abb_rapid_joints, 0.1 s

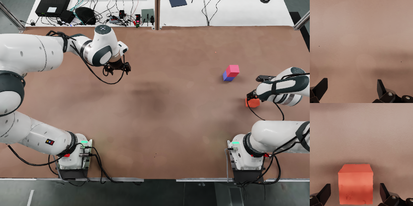R joints -13 -11 -9 -173 -6 164 -11, 288 -637 56, 2 -1 -100, -11 -99 1, 90. L joints -21 2 -13 -134 1 136 -36, 422 252 165, -1 0 -100, 2 -100 0, 90. Camera -110 24 1019, 36 1 -93, 0 -100 0
T_ROB_R: MoveAbsJ [-13.4,-10.6,-9.4,-173.2,-6.0,163.6,-10.6], vmax, fine, tool0;
T_ROB_R: g_MoveTo 89.8;
T_ROB_L: MoveAbsJ [-21.0,2.0,-13.0,-134.1,1.1,135.5,-35.8], vmax, fine, tool0;
T_ROB_L: g_MoveTo 89.8;

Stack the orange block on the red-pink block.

T_ROB_R: MoveAbsJ [-10.8,-2.8,-11.1,-171.3,-0.8,168.2,-14.0], vmax, fine, tool0;
T_ROB_R: g_MoveTo 85.8;
